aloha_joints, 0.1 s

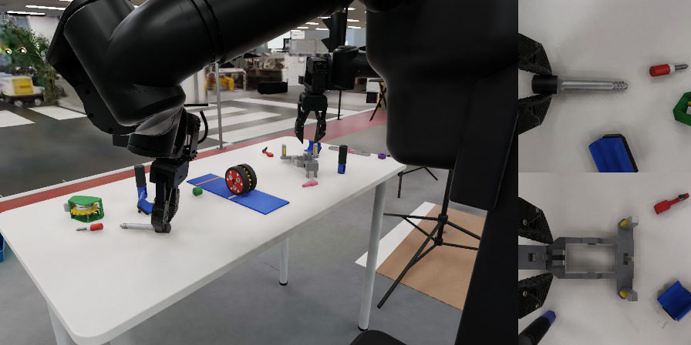R joints -39 -56 44 -104 -145 16 -88, 439 -290 105, 10 -7 -99, -63 -78 -1, 39. L joints -45 60 -67 -105 136 9 72, 418 288 18, 17 11 -98, 55 -83 0, 24. Camera -232 644 403, 65 -68 -34, -72 -70 0
[-0.792, 1.049, -1.178, -1.824, 2.371, 0.158, 1.254, 0.25, -0.686, -0.974, 0.772, -1.810, -2.524, 0.275, -1.539, 0.41]

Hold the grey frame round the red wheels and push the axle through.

[-0.792, 1.049, -1.178, -1.824, 2.371, 0.158, 1.254, 0.00, -0.694, -0.955, 0.787, -1.787, -2.515, 0.273, -1.547, 0.40]
